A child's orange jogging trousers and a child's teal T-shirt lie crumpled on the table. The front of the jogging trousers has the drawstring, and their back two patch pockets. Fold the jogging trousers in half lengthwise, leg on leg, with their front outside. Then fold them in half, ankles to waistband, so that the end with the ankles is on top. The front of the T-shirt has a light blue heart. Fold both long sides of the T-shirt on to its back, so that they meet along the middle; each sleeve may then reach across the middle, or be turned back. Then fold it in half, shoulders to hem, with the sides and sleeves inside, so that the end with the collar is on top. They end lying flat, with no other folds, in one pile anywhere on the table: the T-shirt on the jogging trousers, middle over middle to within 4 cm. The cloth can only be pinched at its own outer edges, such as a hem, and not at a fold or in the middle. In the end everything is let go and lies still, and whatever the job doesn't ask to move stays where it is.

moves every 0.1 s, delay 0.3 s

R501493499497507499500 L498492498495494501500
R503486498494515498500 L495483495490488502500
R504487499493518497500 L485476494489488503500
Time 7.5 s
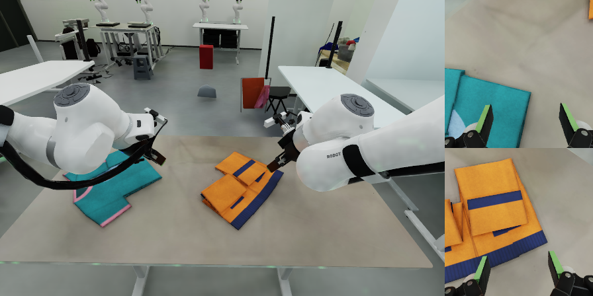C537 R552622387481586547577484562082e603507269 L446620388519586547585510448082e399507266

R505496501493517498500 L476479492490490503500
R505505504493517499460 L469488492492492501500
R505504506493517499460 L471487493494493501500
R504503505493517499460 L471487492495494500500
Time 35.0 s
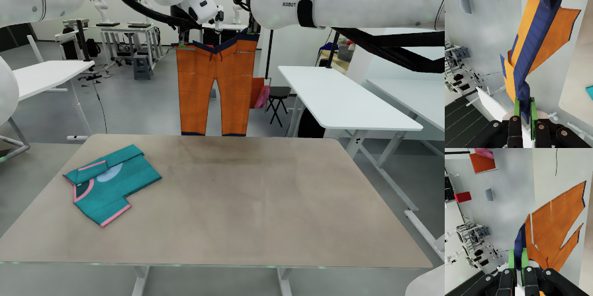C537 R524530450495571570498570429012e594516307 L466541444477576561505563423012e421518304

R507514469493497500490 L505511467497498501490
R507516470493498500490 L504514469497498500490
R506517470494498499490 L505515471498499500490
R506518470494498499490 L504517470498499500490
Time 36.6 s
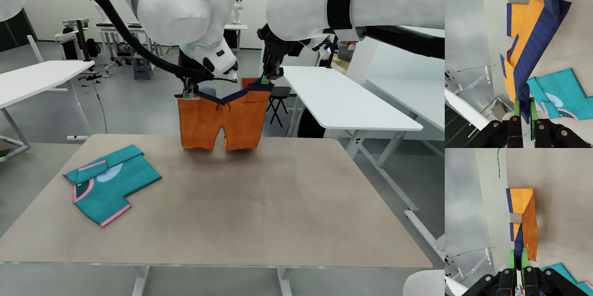C537 R533558404491591541508542410012e592508269 L475568397473585545512549414012e410509282

R505526476495499499490 L504523476498499500490
R505526477495499499490 L505524476498499500490
R505526477495499499490 L504524477498499499490
R506526477495498500490 L503524477498499499490
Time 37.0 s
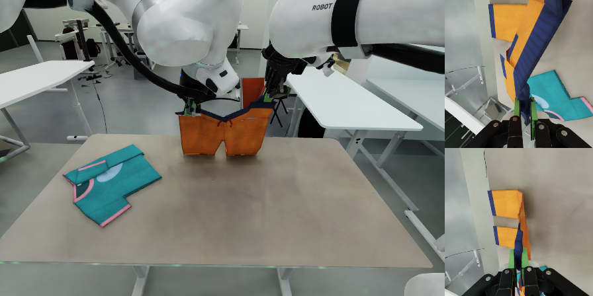C537 R535568395491594534511535407012e592508262 L477577387473587541513546412012e408508278

R505526478496498500490 L503523478498499500490
R505527479496499500490 L504524477498499500490
R505527479496499500490 L504524478
R505527479496499500490 L503525478498499499490
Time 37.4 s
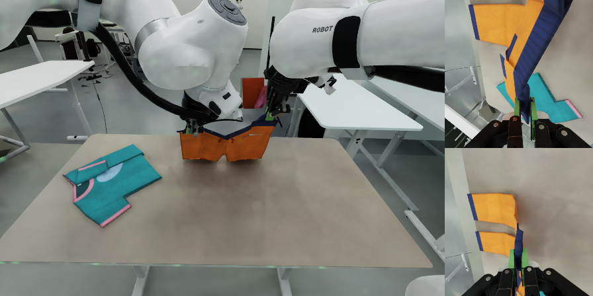C537 R537579386491596527513528405012e593509258 L479587378473588538515543411012e407508277

R505526479496499500490 L503524478
R504528479496499499490 L503524479498499499490
R505528480496499500490 L504525479498500499490
R505528481496499500490 L504525478
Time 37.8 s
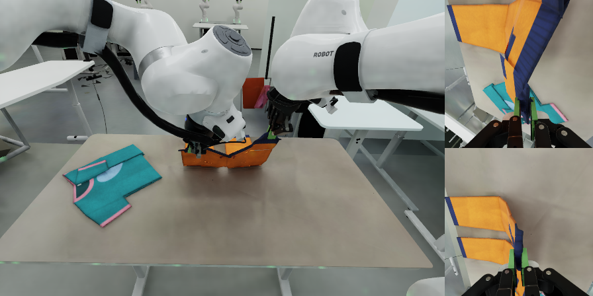C537 R538590377492598520515521403012e594509254 L480597369473590535516540410012e407508275

R505527480496499500490 L503524479498500500490
R504527480497499499490 L503525479
R504527480497500500490 L504525480498499500490
R504529481497500500490 L505527480498499499490
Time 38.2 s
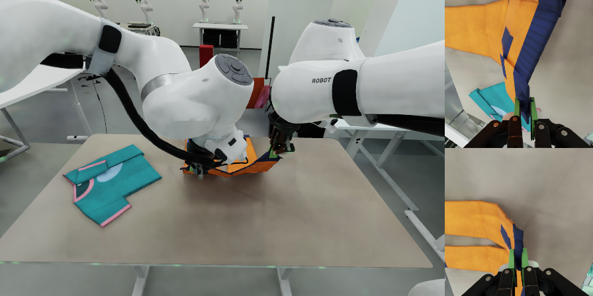C537 R540601369493599514516515402012e594509252 L482607360473591533516538409012e407508275

R505529481496500500490 L504527480
R504529481496499499490 L503526481498500499490
R504528482496499500490 L504526480
R503526484497500500490 L505524482498500500490
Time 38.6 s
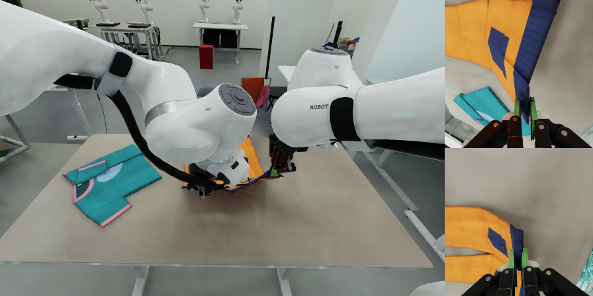C537 R541612361494599508517509402012e595510251 L483618352474592530518535408012e409508275

R504523486498500500490 L503521485
R502519489498500500490 L502516488
R501511494 L501509494
R501509496 L501508495499500500490
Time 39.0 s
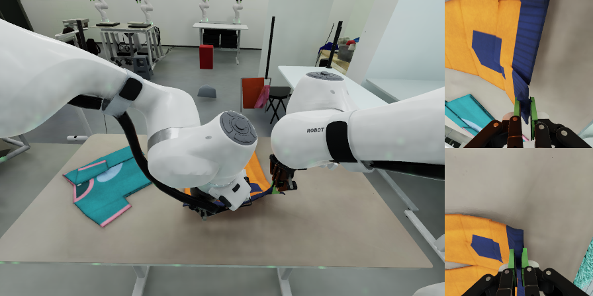C537 R543622354495600503518504402012e595509252 L485628345474593527518532407012e411508276

R502509495499500500490 L501508495
R502511493 L502510494
R501509495 L502508494
R501507496499500500490 L501506495
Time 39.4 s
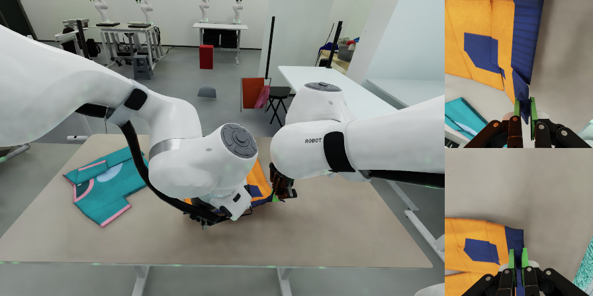C537 R543626352495600501518502402012e595509253 L485631342474593526518531407012e412508277

R502508495 L500506496
R502508496 L501507496499500500490
R502507496 L501507495
R501505498 L501506496
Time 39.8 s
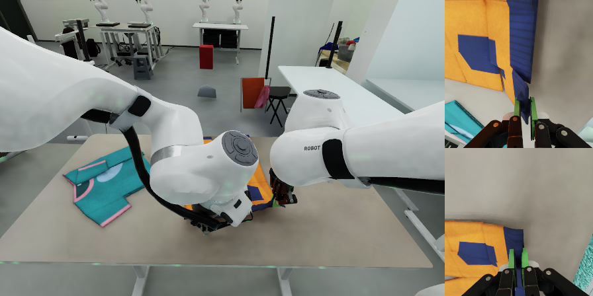C537 R543629350495600500518501402012e595509253 L486633340474593526518531407012e413509277

R501502499 L500504497
L500503499
L500503499
L500502499
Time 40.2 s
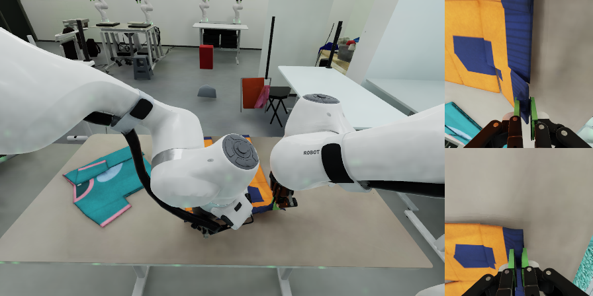C537 R544630349495600500518501402012e595509254 L486634339474593525518530406012e414509278

L500502499
hold
hold
hold
hold
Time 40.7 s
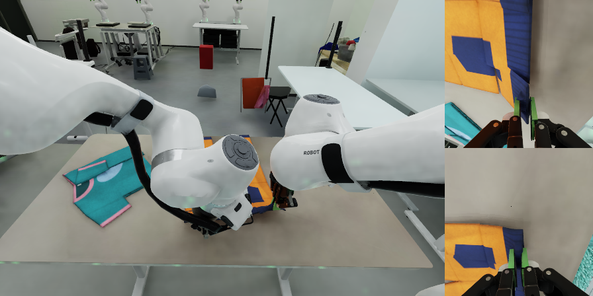C537 R544630349495600500518500402012e595509253 L486635339474593525518530406012e414509278

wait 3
R501500491 L501500491
R503500482 L503500482
R504500475 L503499476
R503499476 L502498478
R501500487 L500498489
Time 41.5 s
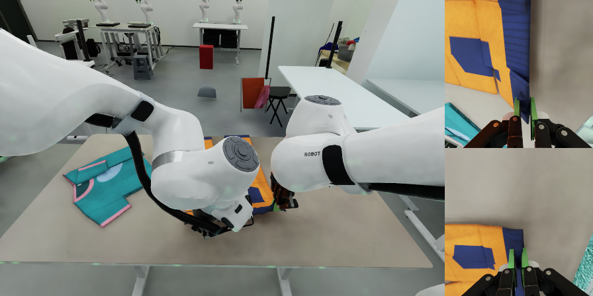C537 R545631346495600500518501402012e596510250 L487636336474593525518530406012e414509277

R500500496 L499498497
R500500500498500500522 L499498501501500500523
R500500499499500500522 L499498499501501500523
R500499497499500500522 L500499497500501500522
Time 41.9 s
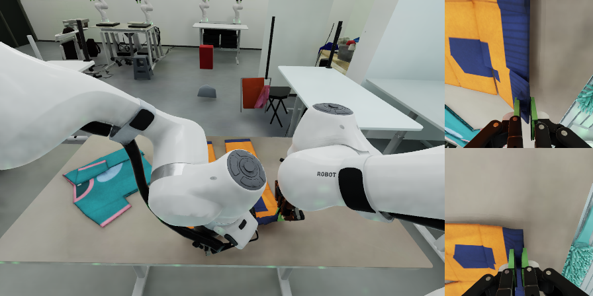C537 R546631340495600500518501402012e598512243 L488635330474593525518530406012e413508275

R501500495500500500513 L500500496500500500513
R501500493 L501500495
R501500492 L501499493
R501478491 L501477491
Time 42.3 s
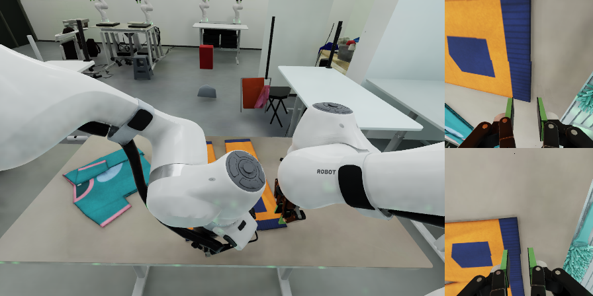C537 R546631339495600499518500402035e599512243 L488635329474593525517530406034e412508275

R501456489 L501455491
R501462491 L501462494
R501489495 L499488497
R502508502 L500509500
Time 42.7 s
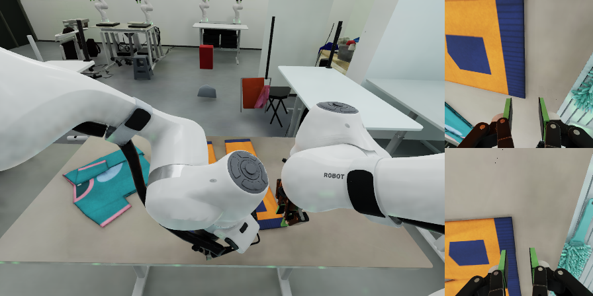C537 R546622336494600500518501402035e600514238 L488627326475593526518531406034e410508273

R500503503 L502504502
R500497500 L501497501
hold
hold
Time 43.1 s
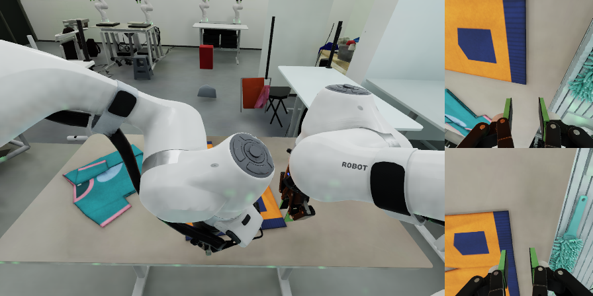C537 R546620336495600499518500402035e602516233 L488624325474593525517530406034e407507270

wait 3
R500493501500492499500 L502491504497492498500
R501486503500484499500 L504482507495485496500
R501490506499481500500 L507484521494485496500
R503499507499481500500 L508495528495487497500
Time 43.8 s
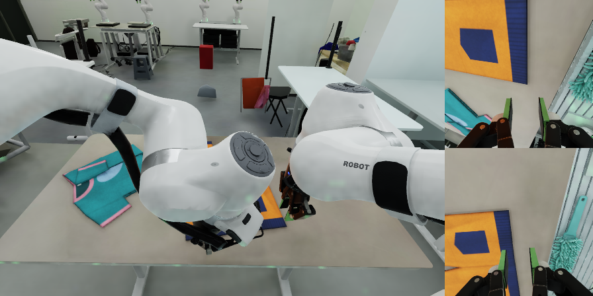C537 R546619335496600500522500402035e603516233 L488623326474594524522530407034e407507271

R502507509500481499500 L509504532495488497500
R501505510501481500500 L509503533496489497500
R501506509501481500500 L508501532497489497500
R502507509500481500500 L508502531496489497500
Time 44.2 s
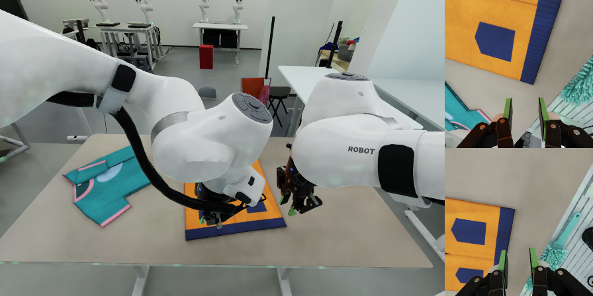C537 R547617338497600498549499413035e604514237 L491620336476596511543521412034e410508275

R501507510500481500500 L510503532496489496500
R501507510500481500500 L512502532497489496500
R502507510501480500500 L513503531497489496500
R501508510501480500500 L514504531497489496500
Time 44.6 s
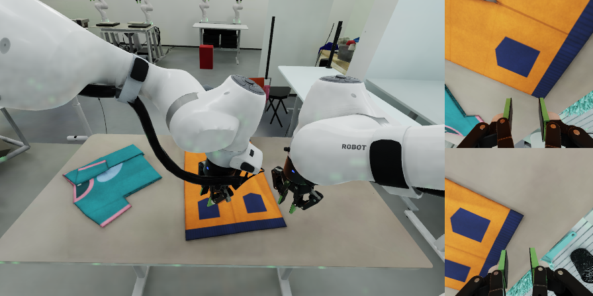C537 R548619341498600498571499430035e605512243 L494620350479598504557515419034e417510283

R501507510501481500500 L515504531497488496495
R501508510500481500500 L515503530498488496495
R501508510501481500500 L517503529498489496500
R501508510501481501500 L517504529498489495500
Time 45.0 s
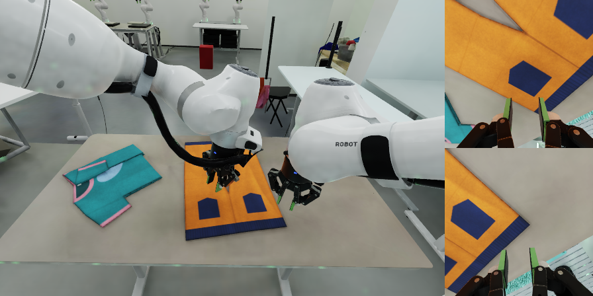C537 R549622344500600498588500453035e605510249 L499621363485599497571509430033e423514292

R502508510501481500500 L518504530498488495500
R502508510500481500500 L519504530498488495500
R501507510500481500500 L520504529498488495500
R501507510500481501500 L520504528498488495500
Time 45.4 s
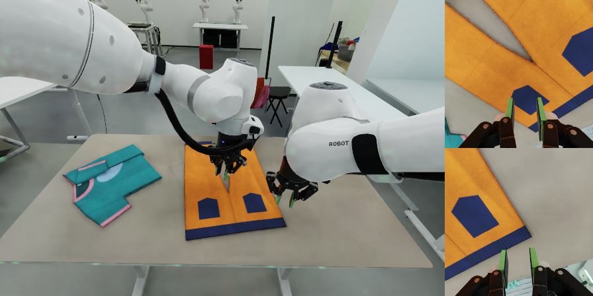C537 R550625348500600499598500480035e604508255 L505622374493600493582502443029e428519300

R502507510501481501500 L520504528499488495500
R501508510501481501500 L520504528500489495500
R500505506501489500500 L521504528500489495500
R499502503 L521504529500488495500
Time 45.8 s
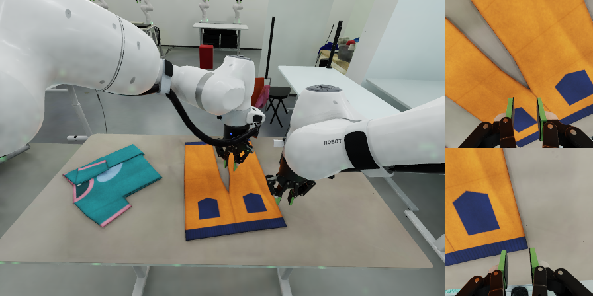C537 R551628351500600500600500508035e604507260 L513624386501600491591495459029e433525308

L521505530500488495500
L521505529500488495500
L521505529500488495500
L520504529501488495500
